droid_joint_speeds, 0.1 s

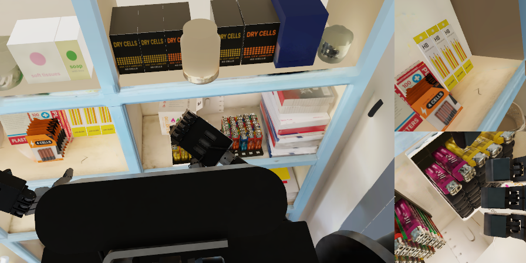R joints 106 -98 -75 -59 107 45 -163, 510 -42 88, 51 -14 -85, -86 -16 -49, 30, tips -111 -67 129, -102 -103 125, -77 -121 128, -55 -140 121. L joints -84 -42 -143 92 -99 -136 -27, 422 439 151, 94 -3 -35, -3 -100 1, 114, tips -112 41 144, -161 174 130, -136 197 129, -109 216 121. Camera -121 -19 950, 63 -4 -78, -9 -100 -2

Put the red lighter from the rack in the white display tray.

[-0.23, 0.08, -0.01, -0.54, -0.12, -0.11, 0.40, 0.74, 0.000, 0.000, 0.000, 0.000, 0.000, 0.000, 0.007, 0.009, -0.003, 0.000, 0.000, 0.000, 0.00, 0.00, 0.00, 0.00, 0.00, 0.00, 0.00, 0.00, 0.000, 0.000, 0.000, 0.000, 0.000, 0.000, 0.000, 0.000, 0.000, 0.000, 0.000, 0.000]
